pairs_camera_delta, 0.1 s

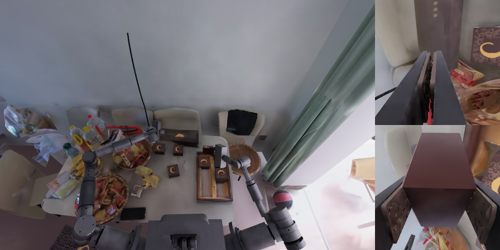R 188 201 1343, -40 -15 90, -4 99 15, 43. L -224 59 1385, 7 11 99, -8 99 -11, 1. Camera 1303, -1 -66 -75

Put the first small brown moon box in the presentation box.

R: position x=+64 y=+19 z=-10 rotation rx=-3.0 ry=-1.3 rz=-0.2 grip=-12 | L: position x=+3 y=+0 z=+1 rotation rx=+0.1 ry=+0.0 rz=+0.0 grip=+1
